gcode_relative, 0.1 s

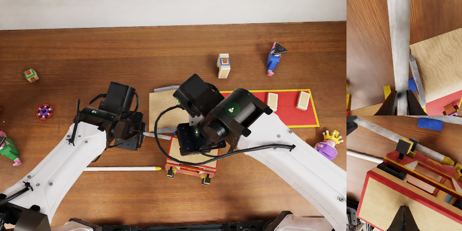R 221 -17 193, 2 26 -97, 16 -95 -25, 0. L 286 115 95, 18 -31 -93, 95 -20 25, 10. Camera 66 30 793, 36 -1 -93, -3 -100 0

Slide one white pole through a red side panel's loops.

T1 G91 G1 X0.0 Y0.0 Z0.6
T2 G91 G1 X0.1 Y-0.2 Z0.6 A0.0 B0.0 C0.0 S0.0
